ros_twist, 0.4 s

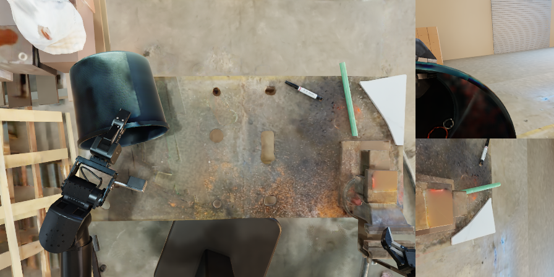R 362 -329 238, 79 21 -57, 27 -96 2, 107. L 385 502 297, 96 -5 -28, -28 6 -96, 11. Camera 398 290 1100, 1 -1 -100, 34 -94 2

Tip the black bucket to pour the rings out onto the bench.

right_twist: {linear: {x: 0.000, y: 0.000, z: 0.000}, angular: {x: 0.00, y: 0.00, z: 0.00}}
right_gripper: {position: 0.107}
left_twist: {linear: {x: -0.034, y: -0.018, z: -0.045}, angular: {x: 0.12, y: -0.17, z: 0.00}}
left_gripper: {position: 0.000}
